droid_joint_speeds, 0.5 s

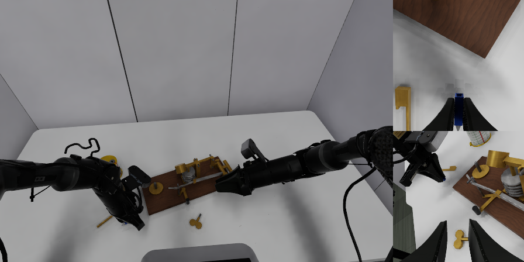R joints 2 111 -45 82 64 -113, 295 -93 126, 8 90 -42, 81 -30 -50, 19. L joints -28 104 -50 0 35 18, 270 161 33, 5 -5 -100, -72 -70 0, 7. Camera -36 -13 635, 73 -4 -69, -7 -100 -1

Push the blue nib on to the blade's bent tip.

[0.00, 0.00, 0.00, 0.00, 0.00, 0.00, 0.82, -0.15, 0.37, -0.86, 0.04, 0.63, 0.94, 1.00]
